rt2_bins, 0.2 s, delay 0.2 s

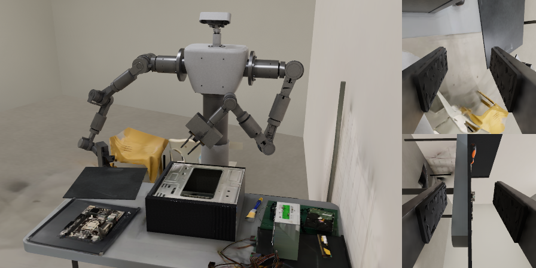R 177 -555 3, 70 72 -1, 1 0 100, 44. L 296 -83 194, 8 -66 -75, -5 -75 65, 39. Camera 2066 426 943, -91 -22 -34, -24 97 0

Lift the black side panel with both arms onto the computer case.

0 143 145 127 128 128 128 135 128 128 128 128 128 128 147
